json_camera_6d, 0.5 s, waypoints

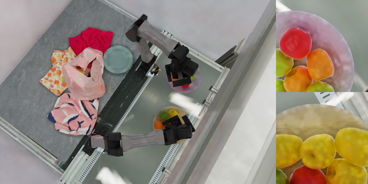R 191 225 934, 35 -1 94, 47 87 -17, 74. L 228 -138 945, 20 29 94, -97 20 14, 73. Camera 1053, 0 -19 -98
{"right": {"position": [0.191, 0.225, 0.934], "rotation": [0.810, -0.498, -0.308, 0.468, 0.867, -0.170], "gripper": 0.074}, "left": {"position": [0.228, -0.138, 0.945], "rotation": [0.142, 0.936, -0.323, -0.970, 0.196, 0.144], "gripper": 0.073}}

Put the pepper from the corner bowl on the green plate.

{"right": {"position": [0.185, 0.225, 0.937], "rotation": [0.824, -0.489, -0.285, 0.461, 0.872, -0.164], "gripper": 0.055}, "left": {"position": [0.228, -0.138, 0.945], "rotation": [0.142, 0.936, -0.323, -0.970, 0.197, 0.144], "gripper": 0.073}}
